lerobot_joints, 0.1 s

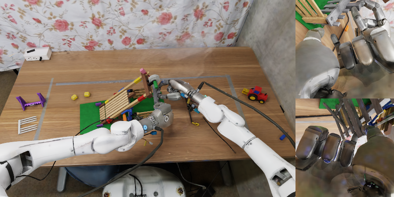R joints -46 -50 -31 -95 -5 9 5, 582 -91 132, 11 75 -65, -99 7 -8, 10, tips -39 -155 235, -39 -174 237, -19 -148 138, 2 -149 134, 22 -157 126. L joints 8 43 89 -118 95 3 -26, 484 -95 97, 76 10 -64, 38 -87 31, 18, tips -69 155 224, -68 180 224, -35 155 127, -17 158 124, 2 165 116. Camera 33 -8 896, 56 -3 -83, -6 -100 0
{"right_j1.pos": -45.7, "right_j2.pos": -49.7, "right_j3.pos": -30.8, "right_j4.pos": -95.3, "right_j5.pos": -5.1, "right_j6.pos": 8.7, "right_j7.pos": 4.6, "right_grip.pos": 11, "right_thumb_x.pos": -39.2, "right_thumb_y.pos": -155.4, "right_thumb_z.pos": 235.4, "right_index_x.pos": -38.8, "right_index_y.pos": -173.9, "right_index_z.pos": 237.0, "right_middle_x.pos": -18.6, "right_middle_y.pos": -147.5, "right_middle_z.pos": 138.3, "right_ring_x.pos": 2.3, "right_ring_y.pos": -149.2, "right_ring_z.pos": 133.8, "right_little_x.pos": 22.3, "right_little_y.pos": -156.6, "right_little_z.pos": 126.0, "left_j1.pos": 7.9, "left_j2.pos": 42.5, "left_j3.pos": 89.2, "left_j4.pos": -118.3, "left_j5.pos": 95.2, "left_j6.pos": 3.1, "left_j7.pos": -25.6, "left_grip.pos": 19, "left_thumb_x.pos": -69.4, "left_thumb_y.pos": 154.6, "left_thumb_z.pos": 224.1, "left_index_x.pos": -68.3, "left_index_y.pos": 180.2, "left_index_z.pos": 224.2, "left_middle_x.pos": -35.1, "left_middle_y.pos": 155.0, "left_middle_z.pos": 127.3, "left_ring_x.pos": -16.7, "left_ring_y.pos": 158.2, "left_ring_z.pos": 123.7, "left_little_x.pos": 1.6, "left_little_y.pos": 164.7, "left_little_z.pos": 116.3}

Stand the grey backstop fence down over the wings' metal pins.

{"right_j1.pos": -41.1, "right_j2.pos": -48.4, "right_j3.pos": -33.0, "right_j4.pos": -87.9, "right_j5.pos": -4.7, "right_j6.pos": 17.3, "right_j7.pos": 8.8, "right_grip.pos": 0, "right_thumb_x.pos": -39.2, "right_thumb_y.pos": -155.4, "right_thumb_z.pos": 235.4, "right_index_x.pos": -38.8, "right_index_y.pos": -173.9, "right_index_z.pos": 237.0, "right_middle_x.pos": -18.6, "right_middle_y.pos": -147.4, "right_middle_z.pos": 138.3, "right_ring_x.pos": 2.2, "right_ring_y.pos": -149.3, "right_ring_z.pos": 133.6, "right_little_x.pos": 22.3, "right_little_y.pos": -156.7, "right_little_z.pos": 125.9, "left_j1.pos": 7.9, "left_j2.pos": 42.5, "left_j3.pos": 89.2, "left_j4.pos": -118.3, "left_j5.pos": 95.2, "left_j6.pos": 3.1, "left_j7.pos": -25.6, "left_grip.pos": 21, "left_thumb_x.pos": -69.4, "left_thumb_y.pos": 154.7, "left_thumb_z.pos": 224.1, "left_index_x.pos": -68.0, "left_index_y.pos": 179.4, "left_index_z.pos": 223.9, "left_middle_x.pos": -35.1, "left_middle_y.pos": 155.0, "left_middle_z.pos": 127.3, "left_ring_x.pos": -16.7, "left_ring_y.pos": 158.2, "left_ring_z.pos": 123.7, "left_little_x.pos": 1.6, "left_little_y.pos": 164.7, "left_little_z.pos": 116.3}
